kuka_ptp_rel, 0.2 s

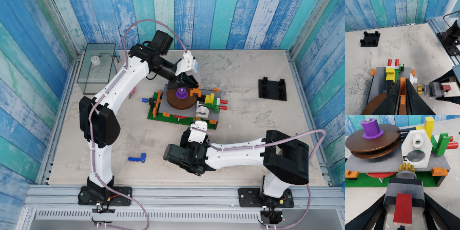R joints 75 96 52 -25 63 72, 228 -37 111, 90 -8 -43, -13 -99 -9, 44. L joints -29 114 114 -61 53 56, 339 -32 266, -13 -85 -52, -99 15 0, 6. Camera -177 29 949, 49 2 -87, 2 -100 -2

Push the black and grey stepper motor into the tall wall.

R: PTP_REL {A1 -0.02, A2 0.20, A3 0.02, A4 -0.33, A5 0.14, A6 0.41}
R: GRIP(0.0)
L: GRIP(0.0)
